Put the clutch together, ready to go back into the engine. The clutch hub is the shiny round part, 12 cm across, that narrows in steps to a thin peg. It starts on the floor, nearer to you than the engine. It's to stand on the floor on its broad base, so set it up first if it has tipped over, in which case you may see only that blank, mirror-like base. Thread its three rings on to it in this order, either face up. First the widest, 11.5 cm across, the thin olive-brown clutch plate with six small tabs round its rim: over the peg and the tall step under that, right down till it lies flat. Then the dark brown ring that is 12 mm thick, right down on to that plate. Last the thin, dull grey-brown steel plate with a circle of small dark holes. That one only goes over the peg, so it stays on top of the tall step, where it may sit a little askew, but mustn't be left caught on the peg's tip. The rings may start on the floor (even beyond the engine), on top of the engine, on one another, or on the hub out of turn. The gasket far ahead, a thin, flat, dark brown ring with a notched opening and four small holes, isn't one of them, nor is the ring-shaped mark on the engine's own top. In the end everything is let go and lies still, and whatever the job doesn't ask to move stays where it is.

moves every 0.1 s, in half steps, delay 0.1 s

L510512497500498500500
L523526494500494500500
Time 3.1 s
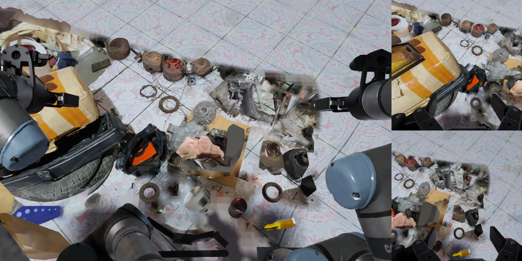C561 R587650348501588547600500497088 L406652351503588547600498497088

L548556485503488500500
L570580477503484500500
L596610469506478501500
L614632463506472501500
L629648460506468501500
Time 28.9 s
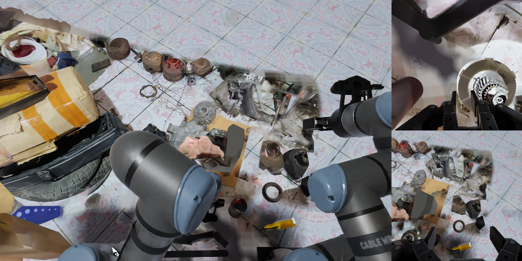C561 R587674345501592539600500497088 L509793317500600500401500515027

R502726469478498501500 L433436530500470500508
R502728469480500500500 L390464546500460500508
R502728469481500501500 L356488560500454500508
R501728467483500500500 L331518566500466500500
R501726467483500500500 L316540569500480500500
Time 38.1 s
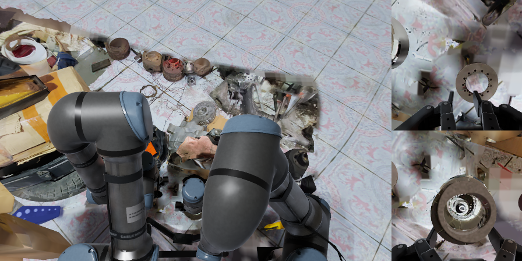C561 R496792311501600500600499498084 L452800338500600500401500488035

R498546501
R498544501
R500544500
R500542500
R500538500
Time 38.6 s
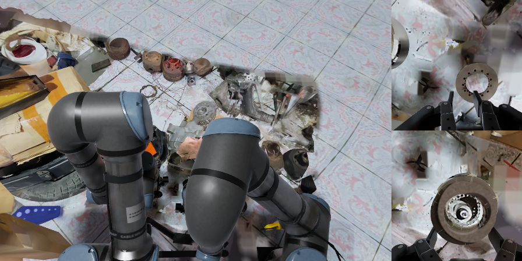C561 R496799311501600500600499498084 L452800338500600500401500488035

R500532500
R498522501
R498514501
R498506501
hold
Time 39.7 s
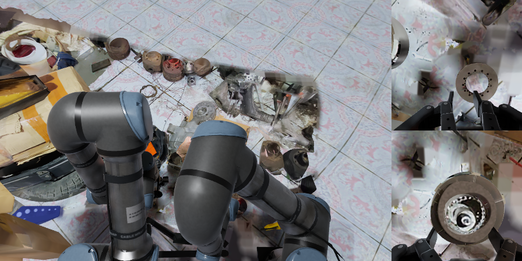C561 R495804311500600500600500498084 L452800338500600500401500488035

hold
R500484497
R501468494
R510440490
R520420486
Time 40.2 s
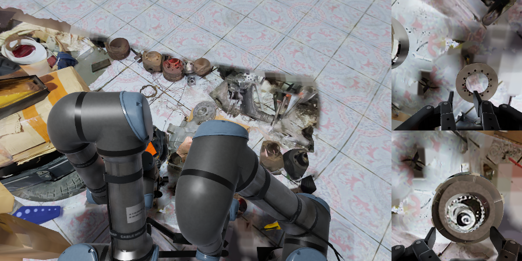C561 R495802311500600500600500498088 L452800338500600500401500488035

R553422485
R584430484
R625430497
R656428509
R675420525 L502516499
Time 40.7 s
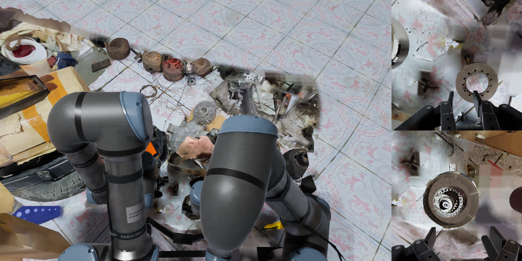C561 R505791309501600500600499498088 L452800338500600500401500488035

R686412534 L503532498
R691408541 L504552499
R693406544 L506566501
R695406546 L506568501
R695406546 L503564500
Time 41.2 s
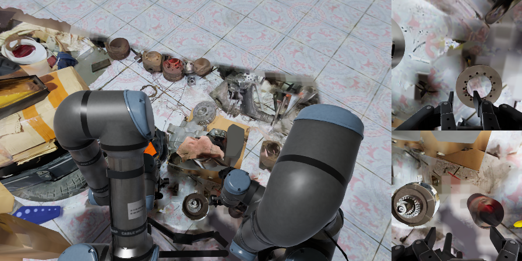C561 R532778315500600500600500498088 L452806338500600500401500487035

R685412545 L503552500
R672418545 L501540502
R642434537 L501526502
R611446532 L501516502
R576464520 L501508502
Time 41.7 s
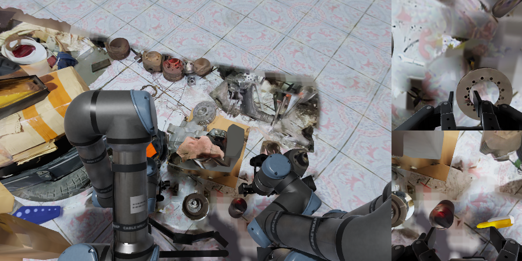C561 R558765322500600500600500498088 L452813338500600500401500487035

R545478512 L501504502
R523488505
R511494502
R506496501
hold
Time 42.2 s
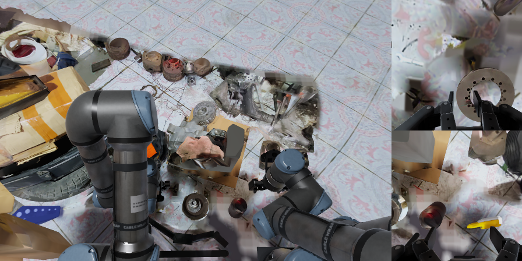C561 R565762324500600500600500498088 L452814338500600500401500488036

hold
hold
hold
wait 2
L500496500
L500496500500500500476
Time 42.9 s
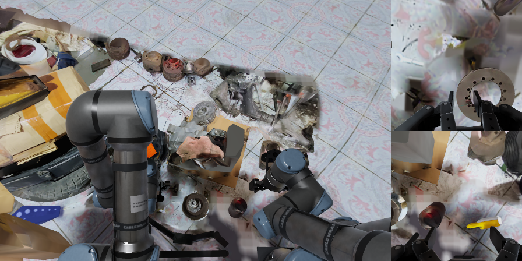C561 R566762324500600500600500498088 L452814338500600500401500488036

L500496500500500500476
L500496500500500500476
hold
L499492498498500501486
L499494498498500501486
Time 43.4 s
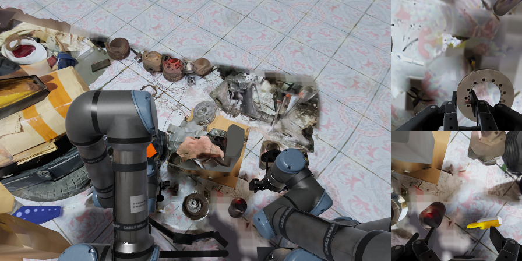C561 R566762324500600500600500498088 L452814338500600500401500488026

L499478498500500500486
L499460498
L514434492
L530410486
L572400473
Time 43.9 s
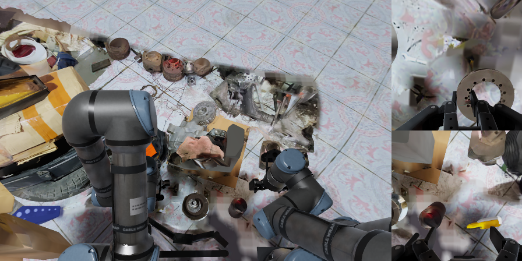C561 R566762324500600500600500498088 L453809338500600500401500488026

L607398461
L642398448
L665398439
L682402434
L691404433
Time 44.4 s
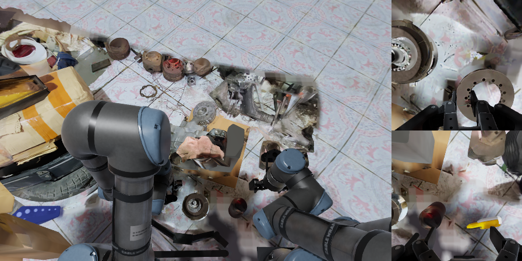C561 R566762324500600500600500498088 L469794332500600500401500488026

L689426434
L683448436
L653472445
L625488455
L583496468
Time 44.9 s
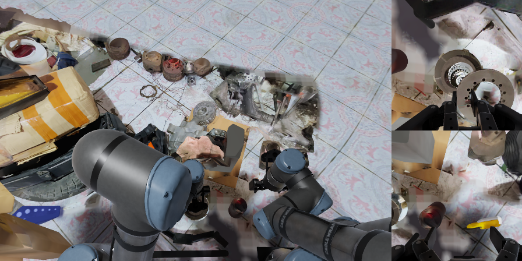C561 R566762324500600500600500498088 L496784323500600500401500488026

L550500481
L526502489
L511502495
L505500497
hold
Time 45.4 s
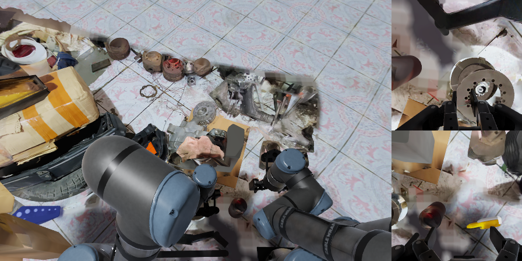C561 R566762324500600500600499498088 L505784320500600500401500488026

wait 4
L498514501
L498526501
L498534501
L498538501
L498534501
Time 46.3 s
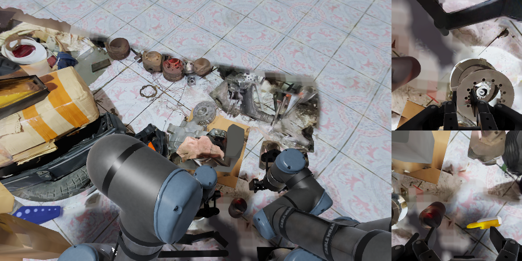C561 R566762324500600500600499498088 L505786320500600500401500488026

L500530500
L500528500
L500524500
L500518500
L500512500
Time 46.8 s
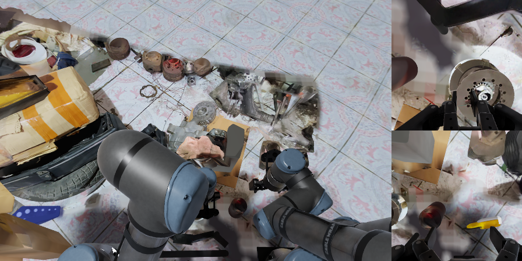C561 R566762324500600500600499498088 L505791320500600500401500488026

L500508500
L500504500
hold
hold
hold
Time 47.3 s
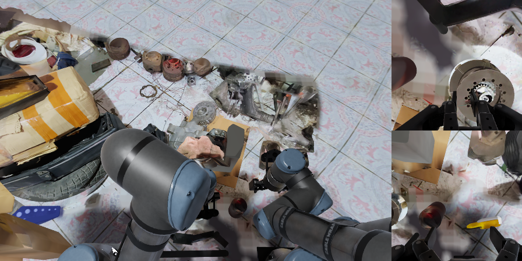C561 R566762324500600500600499498088 L505792320500600500401500488026

hold
L500498500498500501514
hold
hold
hold
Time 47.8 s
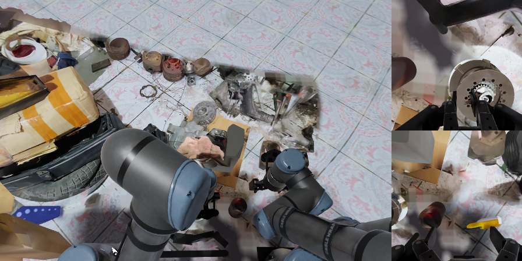C561 R566762324500600500600499498088 L505792320500600500401500488027

L498480501
L500462500500500500490
L496418505502500499540
L491380509502500499540
L473354524500500500540
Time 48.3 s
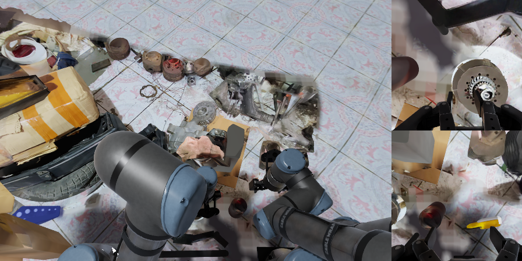C561 R566762324500600500600499498088 L505787320500600500401500488035

L459340539500500500540
L453362544500500500540
L453386544500500500529
L464424533500500500514
L476454522500500500515
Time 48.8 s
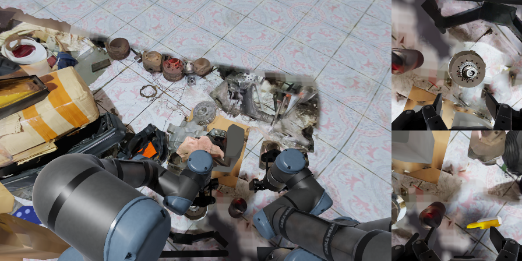C561 R566762324500600500600499498088 L499766325500600500401500488077

L486476512500500500507
L493488507
L498496504
hold
hold
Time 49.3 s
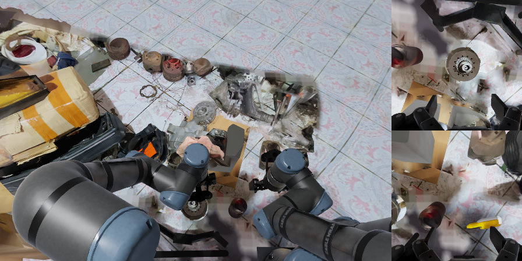C561 R566762324500600500600499498088 L497762327500600499401500488087

hold
hold
hold
hold
hold
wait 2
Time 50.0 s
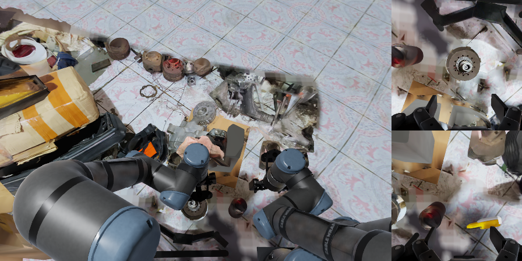C561 R566762324500600500600499498088 L497762327500600500401500488087

hold
hold
hold
hold
hold
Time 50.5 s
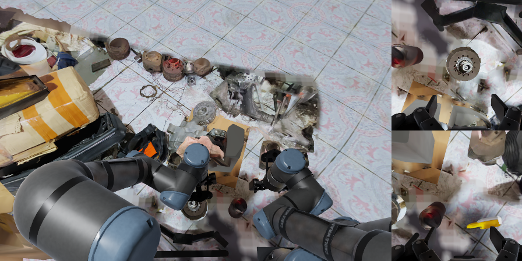C561 R566762324500600500600499498088 L497762327500600500401500488087

done
